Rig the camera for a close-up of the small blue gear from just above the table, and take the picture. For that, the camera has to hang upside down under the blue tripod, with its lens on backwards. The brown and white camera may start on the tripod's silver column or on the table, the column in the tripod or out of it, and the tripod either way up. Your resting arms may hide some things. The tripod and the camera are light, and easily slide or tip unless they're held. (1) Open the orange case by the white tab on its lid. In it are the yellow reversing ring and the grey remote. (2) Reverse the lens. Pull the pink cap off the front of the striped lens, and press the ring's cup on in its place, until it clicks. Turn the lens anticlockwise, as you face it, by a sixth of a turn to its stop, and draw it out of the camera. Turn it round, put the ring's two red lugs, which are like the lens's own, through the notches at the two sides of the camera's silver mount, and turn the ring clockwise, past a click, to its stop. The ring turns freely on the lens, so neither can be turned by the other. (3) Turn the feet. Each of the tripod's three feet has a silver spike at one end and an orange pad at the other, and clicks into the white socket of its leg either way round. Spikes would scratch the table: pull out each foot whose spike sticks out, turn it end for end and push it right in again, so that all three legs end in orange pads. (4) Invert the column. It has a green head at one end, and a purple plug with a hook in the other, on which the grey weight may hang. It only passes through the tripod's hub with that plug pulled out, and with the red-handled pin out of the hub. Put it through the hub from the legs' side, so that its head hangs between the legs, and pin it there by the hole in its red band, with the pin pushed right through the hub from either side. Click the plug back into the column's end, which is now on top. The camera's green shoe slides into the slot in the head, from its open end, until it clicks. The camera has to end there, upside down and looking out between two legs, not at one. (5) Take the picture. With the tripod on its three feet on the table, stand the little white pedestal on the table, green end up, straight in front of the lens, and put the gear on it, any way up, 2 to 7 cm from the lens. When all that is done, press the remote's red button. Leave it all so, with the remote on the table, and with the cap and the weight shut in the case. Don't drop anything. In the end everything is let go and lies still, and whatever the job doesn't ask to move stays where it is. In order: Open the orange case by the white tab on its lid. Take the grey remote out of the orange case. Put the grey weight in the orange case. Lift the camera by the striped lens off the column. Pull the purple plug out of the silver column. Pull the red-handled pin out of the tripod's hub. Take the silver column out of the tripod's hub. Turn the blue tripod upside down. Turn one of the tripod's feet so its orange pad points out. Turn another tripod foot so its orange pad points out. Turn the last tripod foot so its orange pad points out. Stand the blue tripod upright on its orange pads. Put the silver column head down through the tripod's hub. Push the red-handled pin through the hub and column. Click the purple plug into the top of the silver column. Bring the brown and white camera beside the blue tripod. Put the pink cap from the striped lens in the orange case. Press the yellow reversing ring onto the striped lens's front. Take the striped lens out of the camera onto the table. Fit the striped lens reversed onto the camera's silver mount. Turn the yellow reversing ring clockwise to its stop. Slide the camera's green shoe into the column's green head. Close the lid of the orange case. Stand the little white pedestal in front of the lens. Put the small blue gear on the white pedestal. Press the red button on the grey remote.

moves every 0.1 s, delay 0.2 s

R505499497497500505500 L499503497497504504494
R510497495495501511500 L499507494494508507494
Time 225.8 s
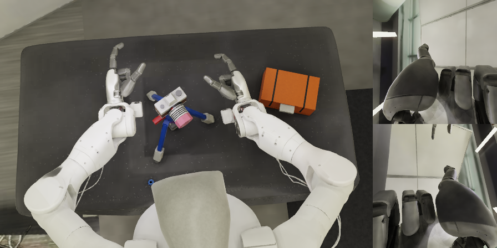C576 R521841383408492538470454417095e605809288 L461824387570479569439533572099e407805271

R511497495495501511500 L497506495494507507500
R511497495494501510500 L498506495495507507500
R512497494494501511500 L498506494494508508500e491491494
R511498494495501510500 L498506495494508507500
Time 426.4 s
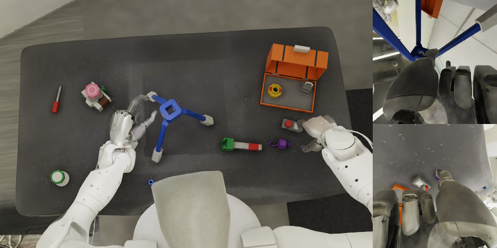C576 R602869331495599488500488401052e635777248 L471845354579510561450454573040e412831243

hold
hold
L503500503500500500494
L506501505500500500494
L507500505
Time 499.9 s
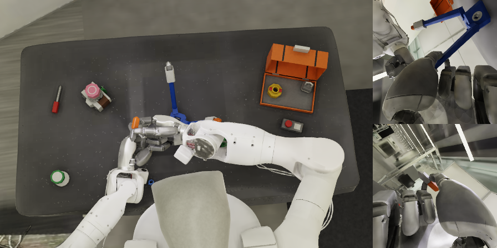C576 R464808325414460468550422462014e593799300 L475853335580508559440502580015e410830224

R500500500517496496490
R500500500517495495490
R500500500517495495490
R500500500517495495490
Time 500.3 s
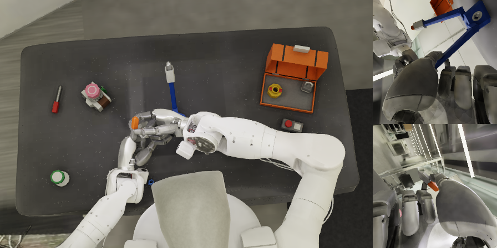C576 R464808325415475454549431446014e593794302 L475853335580508559440502580015e410830224

R500500500517495495490
R500500500517495495490
R500500500517495496490
R500500500517495496490
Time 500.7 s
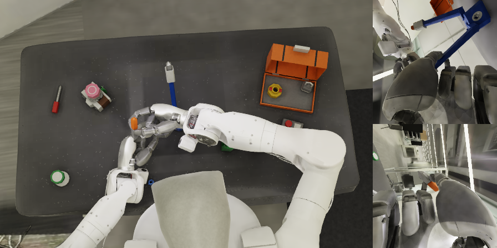C576 R464809325417495444548443434014e592789303 L475853335580508559440502580015e410830224

R499502499517495495490
R499503499517495494490
R500505500517495494490
R500507500517495494490
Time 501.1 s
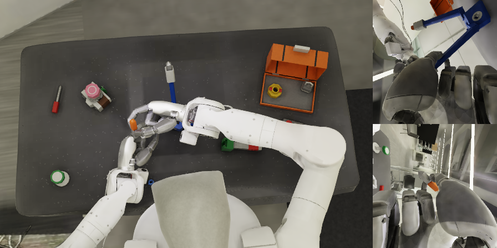C576 R464809325422516439550458424014e590784305 L475853335580508559440502580015e410830224

R500510500516496493490
R500511500515496493490
R500507500509497496490
R500506500509498497490
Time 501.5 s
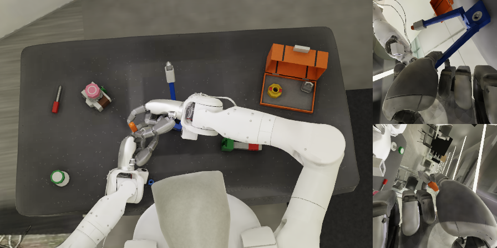C576 R464813325429538441552472419014e588779306 L475853335580508559440502580015e410830224

R500508500511497495490
R500507499510497495490
R500507500509498496490
R500507500509498496490
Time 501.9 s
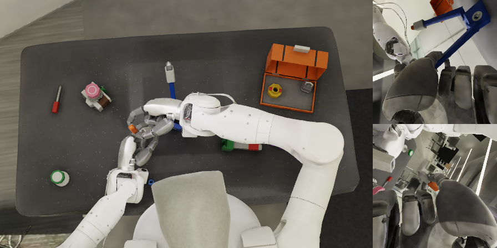C576 R464816325433550444554480418014e587776306 L475853335580508559440502580015e410830224

R500506500509498496490
R499505500508498497490
R499505500507498497490
R500505500506498497490
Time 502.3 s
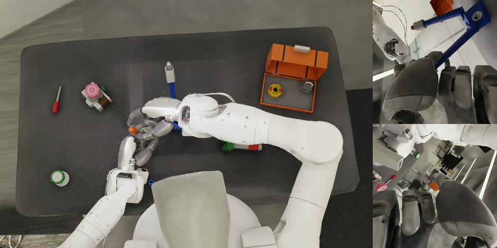C576 R464818325438560450555488417014e586774306 L475853335580508559440502580015e410830224

R500504500506499497490
R500504500505499498490
R500504500505498498490
R500504500505498498490
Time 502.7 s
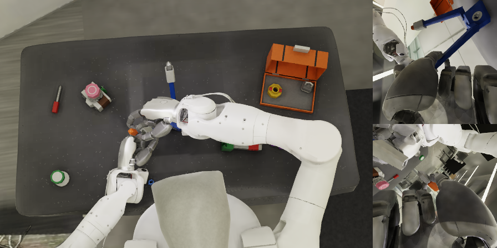C576 R464820325441566454557493418014e585772307 L475853335580508559440502580015e410830224

R500502500503499498490
R500503500503500498490
R500504499504499498490
R500504499505499498490
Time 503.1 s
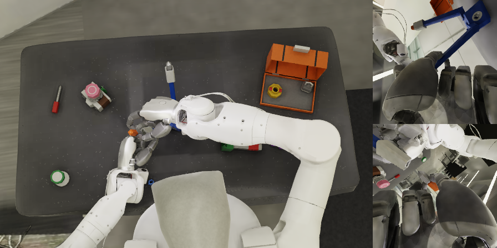C576 R464821325444571457558496418014e584771307 L475853335580508559440502580015e410830224

R500503500505499498490
R500504500505499498490
R500504500505499498490
R500503500504499498490
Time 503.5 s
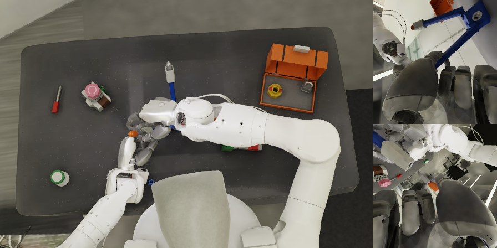C576 R464823325446575461559500419014e583770307 L475853335580508559440502580015e410830224

hold
hold
hold
hold
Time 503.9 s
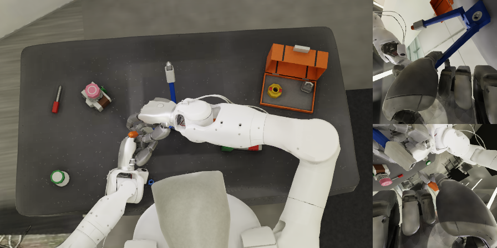C576 R464823325448577463560502420014e583769307 L475853335580508559440502580015e410830224

R501505501502499499490
R503509502503499499490
R503509501
R503508502
R503508502500499499490
R503507503
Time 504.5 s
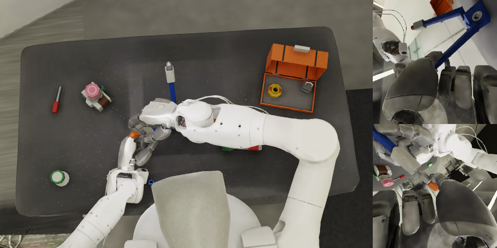C576 R465827325449579465561504421014e583770307 L475853335580508559440502580015e410830224

R502506502
R502506501
R502506502
R503506502
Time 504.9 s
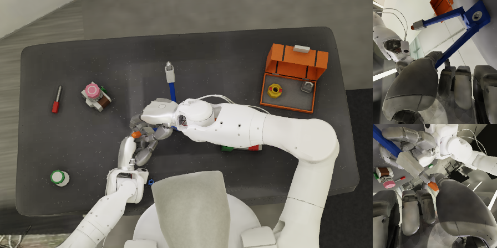C576 R466829326450579465561504421014e583771307 L475853335580508559440502580015e410830224

R503506503
R504507503
R504508503
R504507503
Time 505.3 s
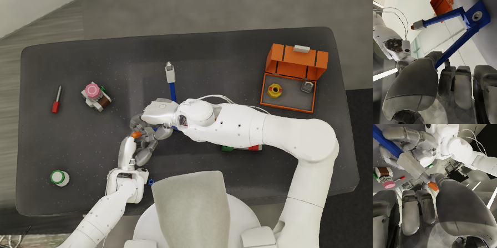C576 R466830326449578464562504422014e582771307 L475853335580508559440502580015e410830224

R505507503
R505508504
R505509504
R506510504
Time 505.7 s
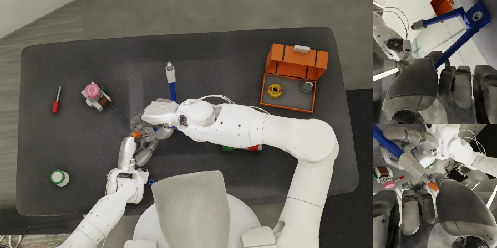C576 R466830326449578464562505422014e583772307 L475853335580508559441502580015e410831224

R503505502
R503505502
R503505502 L498501501
R503506503
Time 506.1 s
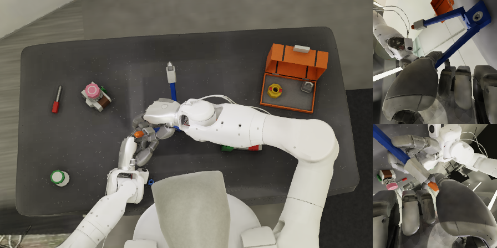C576 R467833327450579464562504421014e583773307 L475853335580508559441502581015e410831224

R503506503
R503505502
R504505502
R504505502
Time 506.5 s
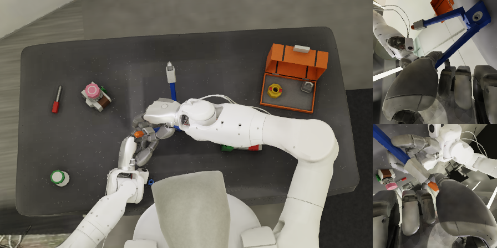C576 R467833327449578464562505422014e583773307 L475853335580508559441502581015e410831224

R504505502
R503505502
R503505503
R504505502
R504505502
R503505502
R503505502
R504505503
R504505502
R503505502
R503505502500501499520
R503505502500501499520
R504505502500501498515
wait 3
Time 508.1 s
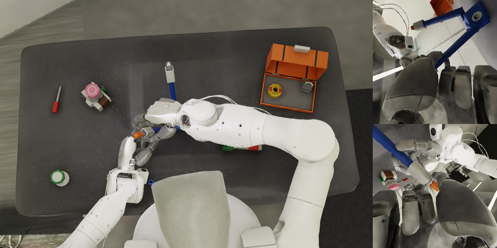C576 R468835328450579465561504421029e583773307 L475853335580508559440502580015e410831224

hold
R498495499
R495490496
R495490495499501501500
R495490495
R494488496
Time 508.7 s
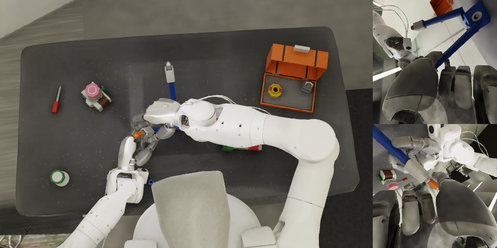C576 R467832327450579465560503420029e583772307 L475853335580508559440502580015e410831224

R494489496
R497495497
R499498499
hold
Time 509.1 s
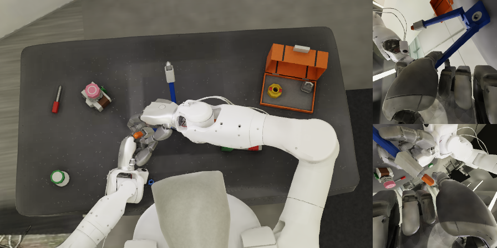C576 R465828325449579465560503420029e583771307 L475853335580508560440502580015e410831224

hold
R500500500
R500501500
R500501500499500500470
R499500500499500500470
R499500500500500500488
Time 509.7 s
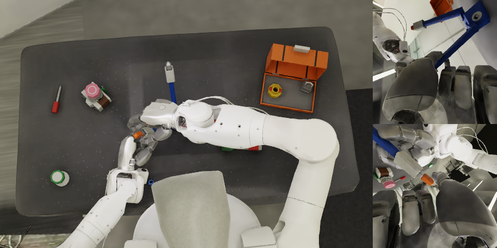C576 R465829326449578464560503420014e583771307 L475853335580508559440502580015e410831224

R499500499500500501488
R500500499500500501488
R501502500
R501504501
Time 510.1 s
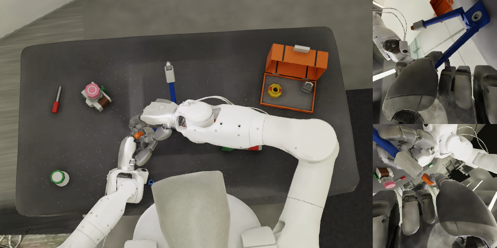C576 R465829326449578464560503420014e583771307 L475853335580509560440502580015e410831224

R502505501
R502506501
R502506501
R502506501
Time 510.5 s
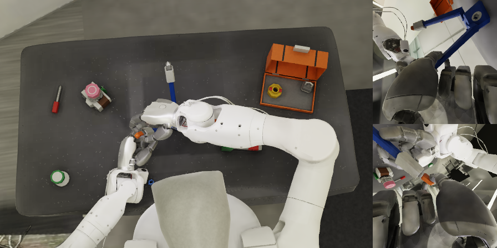C576 R466830326448578464560503420014e583771307 L475853335580509560440502580015e410831224

R502505501
R502505500
R501504500
R501503500
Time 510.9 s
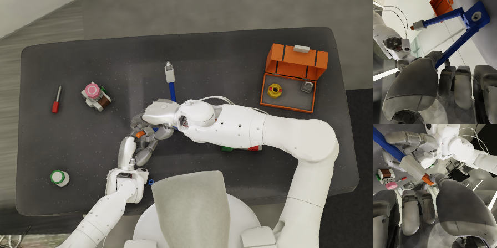C576 R466831327449578465560503420014e583772307 L475853335580509559440502580015e410831224

R501503500
R502504500
R502505500
R502506501
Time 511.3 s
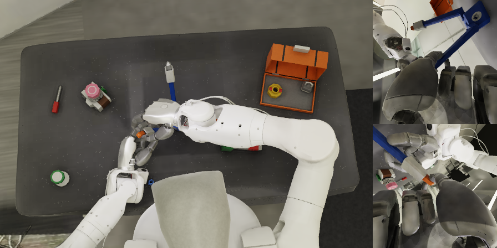C576 R467832327448578464560503420014e583773307 L475853335580509559440502580015e410831224

R502506501
R502505500
R502505500
R502505500
